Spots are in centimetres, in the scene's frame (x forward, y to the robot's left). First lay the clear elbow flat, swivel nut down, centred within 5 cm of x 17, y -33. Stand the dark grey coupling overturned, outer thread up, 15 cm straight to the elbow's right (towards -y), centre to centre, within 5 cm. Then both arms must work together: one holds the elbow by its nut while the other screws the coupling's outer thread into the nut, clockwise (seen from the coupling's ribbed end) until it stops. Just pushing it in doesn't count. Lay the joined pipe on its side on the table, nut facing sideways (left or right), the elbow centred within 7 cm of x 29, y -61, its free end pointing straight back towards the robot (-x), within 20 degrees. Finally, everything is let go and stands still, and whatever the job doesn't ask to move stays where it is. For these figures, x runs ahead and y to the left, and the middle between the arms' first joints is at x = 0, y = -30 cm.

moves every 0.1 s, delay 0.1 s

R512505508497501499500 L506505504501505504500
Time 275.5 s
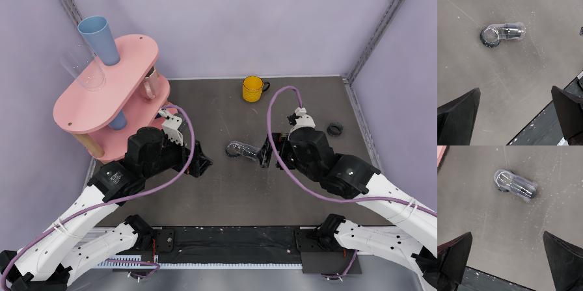C561 R536662332466556576592535515089 L484655328565546561576464446088

R524510516494501497500 L512511509501510508500
R528513519492501496500 L515512511502513509500
R530516520490499495500 L520512513503517510500
R527515517490496496500 L521502514506519509500
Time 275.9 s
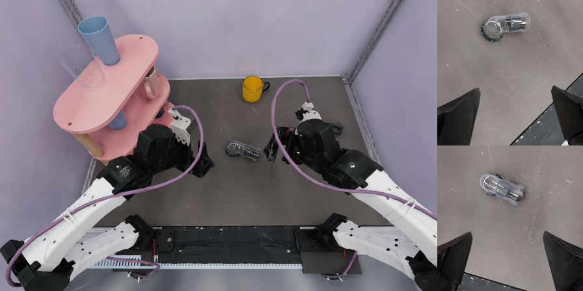C561 R543665337473561574594533507089 L486662330563555555576469443088

R524510516491495497500 L520492514509518506500
R525506518493495497500 L522490515510519505500
R524503521493495498500 L523495515509520506500
R523501521495495498500 L522496514508519506500
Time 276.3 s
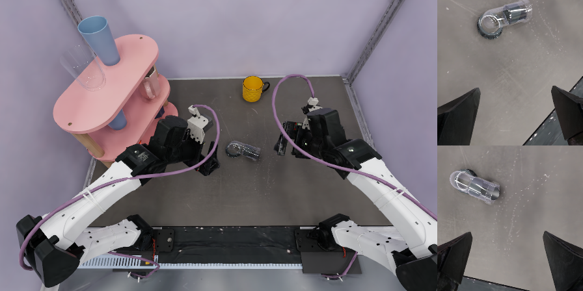C561 R554672342478571566596529501089 L490667333564562546570477433088

R526503522494496498500 L524497515507520507500
R526503522494495497500 L524498514507521507500
R525501522494495498500 L522497513506520507500
R527503524494496497500 L522502510505521508500
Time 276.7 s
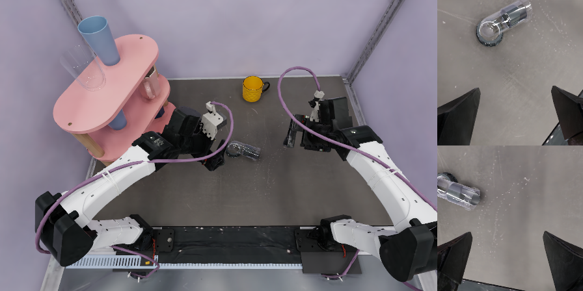C561 R563676349481578559597526497089 L495670339564567538561486422088

R528505523493496497500 L522504508505522509500
R526504521494496497500 L522503506504521508500
R529505522494497497500 L522505507504521508500
R530505522493497497500 L522505507504521509500
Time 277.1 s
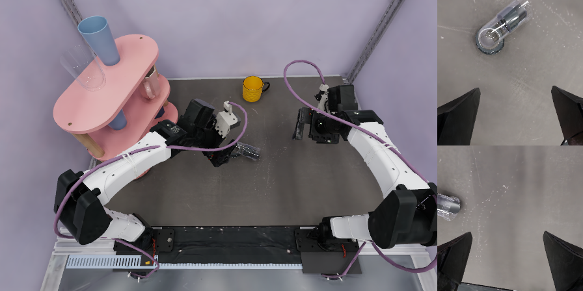C561 R573680356484584552597522494089 L500674343561573530550494413088

R529503522494498497500 L520504506503520508500
R531505523493498497500 L521505507503521509500
R532507522492498497500 L520507506502521509500
R530506520493498497500 L520506506502520509500
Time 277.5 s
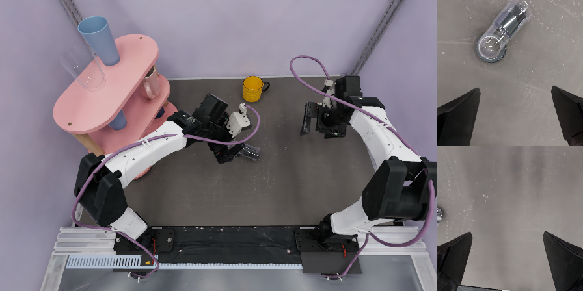C561 R582683363488589544598517492089 L504678347557579522536500407088

R532507520492499497500 L520508505502521509500
R533508519491499497500 L519509505502521510500
R531506519492499496500 L517507505502519509500
R535508519491500495500 L517508506502520510500
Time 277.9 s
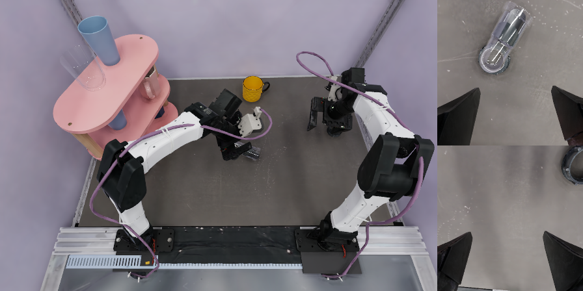C561 R591687370490593537598514490089 L510683351552584514520504402088

R536510517490500495500 L516509507502520512500
R534508516490500495500 L515508507502519512500
R537510516490500495500 L514511506502519513500
R536509512489500495500 L511512504501518513500
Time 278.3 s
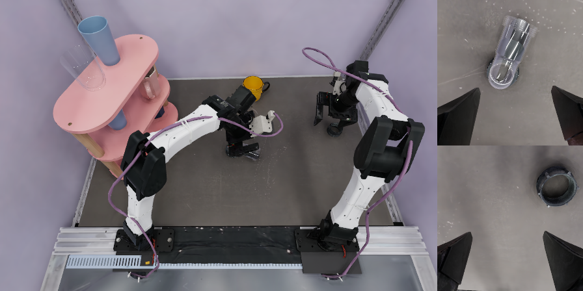C561 R601691378494595529599510488089 L516686356545589508503507400088

R534508511489500495500 L510510504501517512500
R525504505491500496500 L505506501501513509500
R521503500492500497500 L503504499500512509500
R517502498492500498500 L502502498500511508500
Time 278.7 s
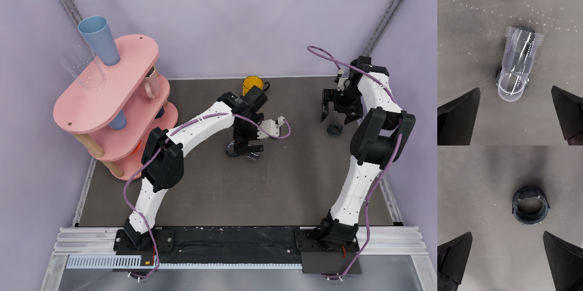C561 R609695384498597522599505487089 L520691359537593504489508401088

R518500502494500498500 L506500500500511506500
R519502502494501498500 L504503498500510506500
R516503498493500498500 L501503496499508506500
R514501496494500498500 L501501497499507505500
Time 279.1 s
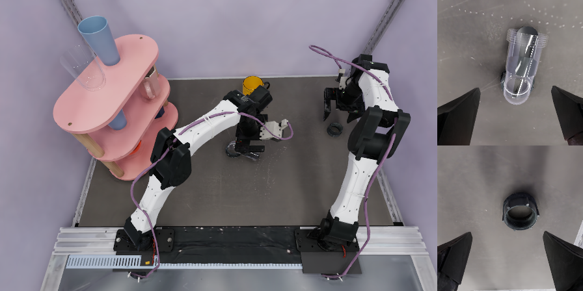C561 R613696387500598519599503486089 L521692361533594502482508402088

R512500496495500499500 L502500497499507505500
R512499496495500499500 L503500497499507505500
R513499498495501499500 L502501496499507505500
R512500497496501499500 L501501494499506504500
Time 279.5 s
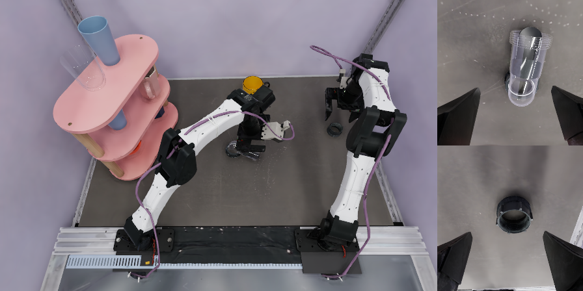C561 R615697388501599516599501486089 L523693362530595501477508403088

R508500494496500499500 L499499493499505503500
R506499491496500500500 L499497493499503502500
R505497493497500500500 L500496494499503501500
R505497494 L500496494499503501500
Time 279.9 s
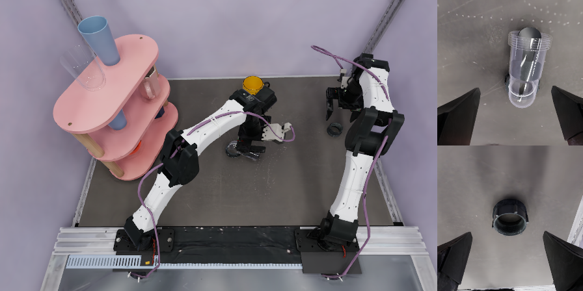C561 R617698388501599514599501486089 L523694362528596500475508403088

R505497495 L500496494499503501500
R505498495 L500497495
R504500496 L501498496
R502500498 L500499498
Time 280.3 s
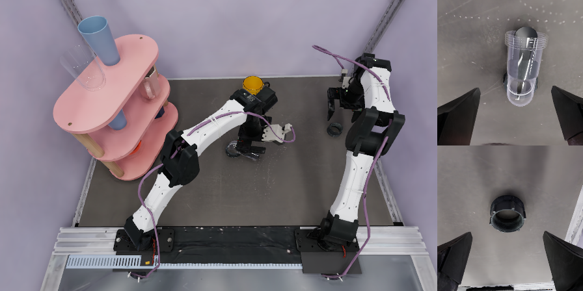C561 R618697387501599513599500485089 L523693361527596500473507404088

hold
hold
hold
hold
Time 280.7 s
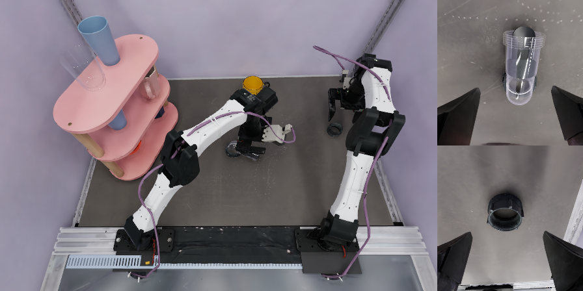C561 R618697386501599512599500486089 L522693361527596499472507404088

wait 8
R498512498498507500500 L502503498503501506500
R497524494496515501500 L503505496506503511500
R497536491495522502500 L502512494508505516500
R496541489494525502500 L499518491508505518500
R498530494497521501500 L493515494507503516500
